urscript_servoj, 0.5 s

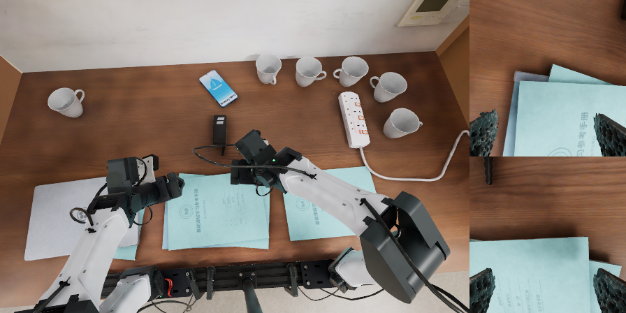R joints 37 97 59 -34 -2 42, 283 -25 65, 23 22 -95, -4 -97 -23, 84. L joints 4 73 34 -28 19 -11, 262 213 63, 39 -30 -87, 12 -92 38, 84. Camera 66 25 789, 36 -2 -93, -6 -100 -1
servoj([0.6455, 1.6855, 1.0353, -0.6002, -0.0329, 0.7282]) # right
rq_move(18) # right
servoj([0.0770, 1.2784, 0.5863, -0.4942, 0.3265, -0.1878]) # left
rq_move(18) # left

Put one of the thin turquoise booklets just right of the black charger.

servoj([0.6469, 1.7162, 0.9711, -0.5296, -0.0320, 0.7292]) # right
servoj([0.0654, 1.3158, 0.5030, -0.3926, 0.3189, -0.1915]) # left
